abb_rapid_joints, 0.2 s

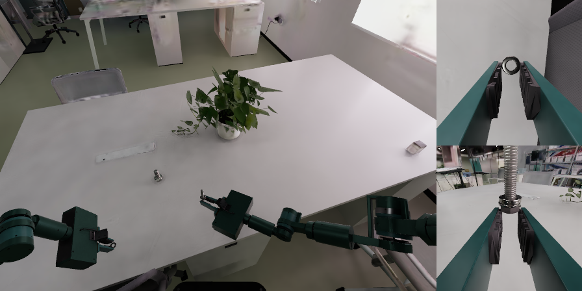R joints -67 84 24 -47 28 -28 2, 426 55 122, 47 87 -15, 88 -48 -1, 16. L joints 92 60 -62 -118 -31 84 17, 268 371 118, 9 -27 -96, -94 -35 1, 19. Torso joints 19. Base. Camera 59 2 853, 66 0 -75, 0 -100 0
T_ROB_R: MoveAbsJ [-66.6,83.5,24.0,-46.7,28.3,-27.6,1.9], vmax, fine, tool0;
T_ROB_R: g_MoveTo 16.5;
T_ROB_L: MoveAbsJ [92.0,60.0,-61.8,-118.4,-31.3,83.5,16.7], vmax, fine, tool0;
T_ROB_L: g_MoveTo 18.6;
Set_torso [19.3];
Set_base [0.0,0.0,0.0];

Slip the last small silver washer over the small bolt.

T_ROB_R: MoveAbsJ [-66.7,83.8,23.9,-46.7,28.2,-27.7,1.8], vmax, fine, tool0;
T_ROB_R: g_MoveTo 0.0;
T_ROB_L: MoveAbsJ [82.4,63.8,-58.4,-118.3,-33.1,90.1,14.1], vmax, fine, tool0;
T_ROB_L: g_MoveTo 13.9;
